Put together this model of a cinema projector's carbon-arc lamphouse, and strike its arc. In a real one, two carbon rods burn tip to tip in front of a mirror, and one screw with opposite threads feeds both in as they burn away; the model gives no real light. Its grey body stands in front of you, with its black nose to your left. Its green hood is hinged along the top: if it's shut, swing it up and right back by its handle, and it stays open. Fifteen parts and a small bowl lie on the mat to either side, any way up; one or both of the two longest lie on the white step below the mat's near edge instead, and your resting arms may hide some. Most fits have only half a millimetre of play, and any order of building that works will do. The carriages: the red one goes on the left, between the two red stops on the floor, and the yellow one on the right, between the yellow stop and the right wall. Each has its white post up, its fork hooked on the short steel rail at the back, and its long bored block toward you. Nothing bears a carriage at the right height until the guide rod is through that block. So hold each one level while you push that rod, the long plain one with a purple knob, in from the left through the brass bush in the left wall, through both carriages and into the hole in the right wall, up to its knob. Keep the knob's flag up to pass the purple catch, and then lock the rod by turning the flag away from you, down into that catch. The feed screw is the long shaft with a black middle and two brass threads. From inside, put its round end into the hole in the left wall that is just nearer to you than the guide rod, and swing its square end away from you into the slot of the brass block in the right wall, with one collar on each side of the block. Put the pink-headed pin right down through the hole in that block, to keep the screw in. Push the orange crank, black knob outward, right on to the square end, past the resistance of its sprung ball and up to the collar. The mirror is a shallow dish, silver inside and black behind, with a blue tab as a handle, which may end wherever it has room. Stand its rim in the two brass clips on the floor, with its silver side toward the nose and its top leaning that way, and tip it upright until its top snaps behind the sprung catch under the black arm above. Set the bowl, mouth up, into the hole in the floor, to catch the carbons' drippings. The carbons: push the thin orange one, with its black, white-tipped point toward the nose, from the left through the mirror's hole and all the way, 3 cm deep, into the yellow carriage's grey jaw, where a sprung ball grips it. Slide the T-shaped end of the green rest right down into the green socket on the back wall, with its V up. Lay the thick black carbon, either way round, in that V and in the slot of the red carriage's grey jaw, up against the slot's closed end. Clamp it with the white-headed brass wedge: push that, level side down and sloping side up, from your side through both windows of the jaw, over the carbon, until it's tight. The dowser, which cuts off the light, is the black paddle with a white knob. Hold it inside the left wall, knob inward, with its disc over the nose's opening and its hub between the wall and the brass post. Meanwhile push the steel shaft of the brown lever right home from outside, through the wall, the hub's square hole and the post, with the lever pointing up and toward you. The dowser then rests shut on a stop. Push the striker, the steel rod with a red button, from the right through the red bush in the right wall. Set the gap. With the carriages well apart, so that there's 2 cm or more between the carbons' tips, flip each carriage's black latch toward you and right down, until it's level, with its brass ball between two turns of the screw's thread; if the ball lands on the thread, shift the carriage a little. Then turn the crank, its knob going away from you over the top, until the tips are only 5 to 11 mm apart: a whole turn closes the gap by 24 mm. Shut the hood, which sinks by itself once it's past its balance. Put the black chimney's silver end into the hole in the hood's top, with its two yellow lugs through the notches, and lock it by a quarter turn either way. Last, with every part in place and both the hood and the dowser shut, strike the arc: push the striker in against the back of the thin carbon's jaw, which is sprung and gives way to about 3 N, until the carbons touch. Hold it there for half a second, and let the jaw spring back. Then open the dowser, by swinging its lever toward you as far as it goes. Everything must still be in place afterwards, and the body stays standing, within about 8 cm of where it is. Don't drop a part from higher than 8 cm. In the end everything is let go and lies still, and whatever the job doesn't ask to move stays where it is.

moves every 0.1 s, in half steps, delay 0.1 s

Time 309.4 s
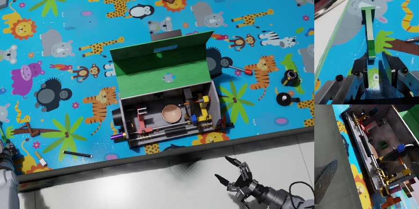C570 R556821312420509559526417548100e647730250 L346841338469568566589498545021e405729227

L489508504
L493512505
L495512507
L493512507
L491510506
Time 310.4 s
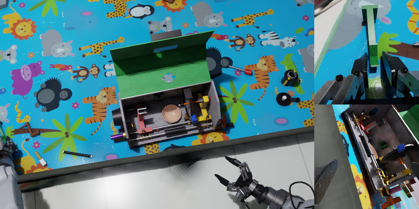C570 R556821312420509559526417548100e647730250 L344844341468568566589498546021e409732235

L498502498500500500478
L498502498500500500478
L500502498500500500488
L502502500498500500491
L502502500498500500491
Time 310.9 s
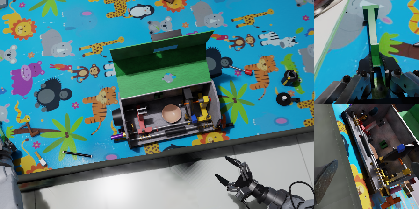C570 R556821312420509559526417548100e647730250 L343844340468568566589498546010e409732235

L502502500500500500491
hold
hold
L502502498
L502502498
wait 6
L500472498
L500444498
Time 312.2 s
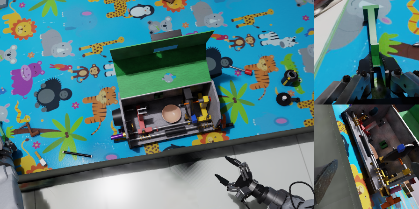C570 R556821312420509559526417548100e647730250 L344844340468569565589498546010e408731233

L520428500
L547432498502506498491
L583440492500510498491
L596438485500510498491
L608436485501512496491
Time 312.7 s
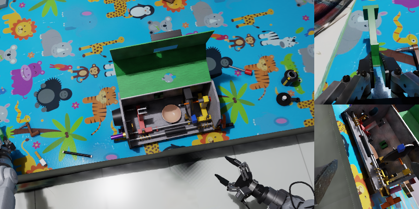C570 R556821312420509559526417548100e647730250 L354826336469569566590499544010e398718218

L606434484500510498491
L604432484500510498491e482450454
L606434484500510498491e485452459
L603434482500510498491
L603434482500510498491
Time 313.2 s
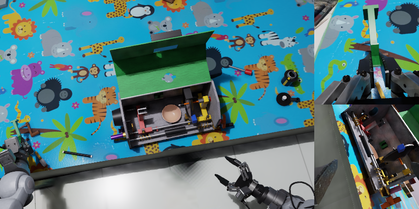C570 R556821312420509559526417548100e647730250 L375812331473569567593499538010e393706207

L601432481500510498491
L603432482502510498491
L601432481502510498491
L601434477500510498491
L601432479500508498491
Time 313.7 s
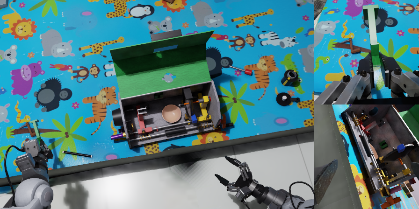C570 R556821312420509559526417548100e647730250 L399795325478569569595499531010e390693203

L601432481500508498491
L601432481500510498491
L599432481500510498491
L599428481502510498491
L598428483502510500491
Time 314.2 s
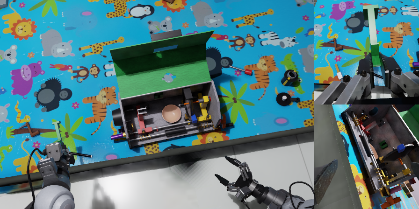C570 R556821312420509559526417548100e647730250 L425778318484570569597499524010e390688202

L590460498498506500491
L585490515
L579504522499502496491
L556504516e519590518
L554504518499500496491e527592521
